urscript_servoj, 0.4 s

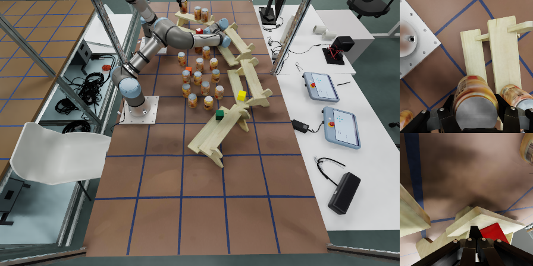R joints 128 -26 45 -114 -43 119, 477 424 61, -43 61 -67, -90 -31 29, 0. L joints -39 -61 -121 -88 90 -92, 287 511 275, 0 0 -100, 61 79 0, 65. Camera 428 -1130 1005, -1 49 -87, 100 0 -1
servoj([2.2392, -0.4468, 0.7928, -1.9962, -0.7509, 2.0757]) # right
rq_move(255) # right
servoj([-0.6843, -1.0709, -2.1080, -1.5345, 1.5625, -1.5985]) # left
rq_move(68) # left

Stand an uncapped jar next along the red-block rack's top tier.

servoj([2.2378, -0.4468, 0.7979, -1.9957, -0.7530, 2.0745]) # right
rq_move(254) # right
servoj([-0.6431, -1.3105, -2.1060, -1.2980, 1.5619, -1.6572]) # left
rq_move(184) # left
